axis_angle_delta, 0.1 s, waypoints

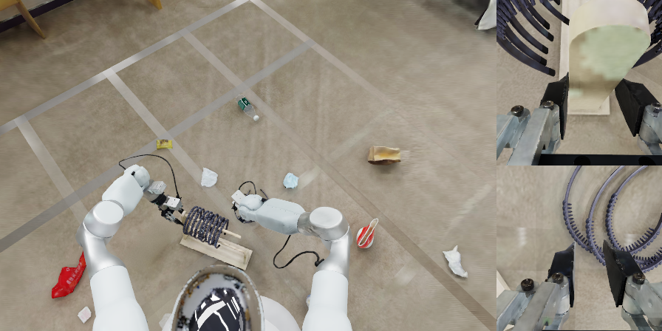R 516 -35 83, 20 7 -98, 72 -69 10, 23. L 456 232 164, -33 -56 -76, -93 34 16, 38. Camera 57 -30 1510, 45 0 -89, 3 -100 2

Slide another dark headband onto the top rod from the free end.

right position: 0.6 -0.1 -3.3; rotation: 0.75 0.45 0.48 0.5; gripper: 2.3
left position: 0.0 -0.1 -0.1; rotation: 0.14 0.99 -0.06 0.5; gripper: 0.0
